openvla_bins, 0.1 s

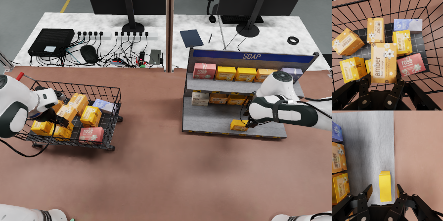R 428 54 1006, -1 53 85, -10 84 -53, 68. L -478 56 852, 1 38 93, 95 27 -12, 63. Camera 1011, 0 -54 -84

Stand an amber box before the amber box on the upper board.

128 128 128 128 128 128 195 128 128 128 128 127 128 64
